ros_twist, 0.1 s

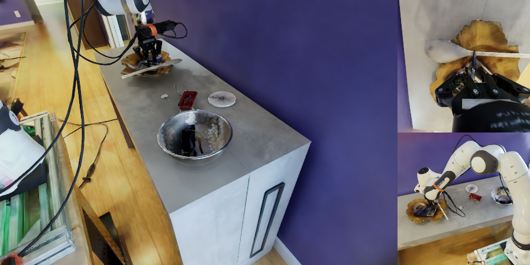R 512 407 53, 0 0 -100, -98 -19 0, 34. Camera 199 -530 439, 38 67 -64, 84 -53 -6

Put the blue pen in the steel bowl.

twist: {linear: {x: -0.002, y: -0.004, z: 0.004}, angular: {x: 0.00, y: 0.00, z: 0.00}}
gripper: {position: 0.034}
